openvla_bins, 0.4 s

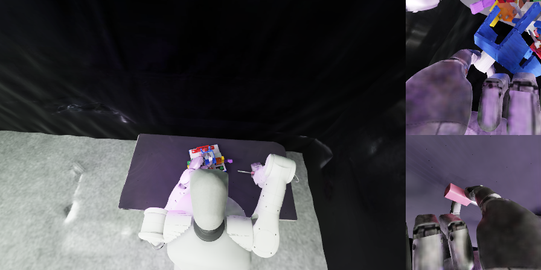R 357 272 1348, 3 54 84, -29 81 -51, 16, tips -37 -83 196, -34 -105 195, -18 -75 99, 1 -78 91, 19 -87 80. L 52 162 1255, 77 -5 64, -39 -83 40, 18, tips -41 82 195, -40 109 195, -17 75 101, 3 76 93, 21 82 84. Camera 1324, 2 -53 -85

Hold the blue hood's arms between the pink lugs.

128 128 128 128 128 128 26 128 128 128 128 128 128 128 128 128 128 128 128 128 128 128 128 130 132 128 128 128 27 128 128 128 128 128 128 128 128 128 128 128 128 128 128 128
